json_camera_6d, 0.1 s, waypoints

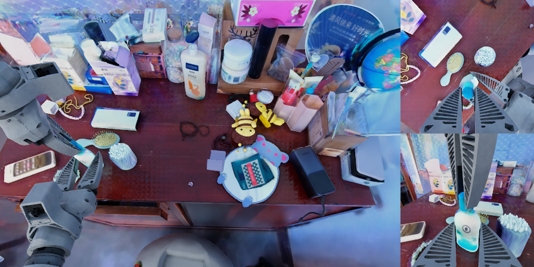R -308 69 552, -13 -63 77, 99 -13 6, 51. L -313 30 490, 2 47 88, 62 69 -38, 27. Base. Camera 567, -1 -48 -88
{"right": {"position": [-0.308, 0.069, 0.552], "rotation": [-0.061, -0.769, -0.636, 0.989, -0.132, 0.065], "gripper": 0.051}, "left": {"position": [-0.313, 0.030, 0.490], "rotation": [0.788, -0.550, 0.277, 0.616, 0.690, -0.380], "gripper": 0.027}, "base": [0.000, 0.000, 0.000]}

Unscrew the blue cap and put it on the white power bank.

{"right": {"position": [-0.308, 0.069, 0.552], "rotation": [-0.055, -0.771, -0.635, 0.989, -0.128, 0.069], "gripper": 0.019}, "left": {"position": [-0.312, 0.033, 0.491], "rotation": [0.787, -0.548, 0.283, 0.617, 0.688, -0.382], "gripper": 0.022}, "base": [0.000, 0.000, 0.000]}
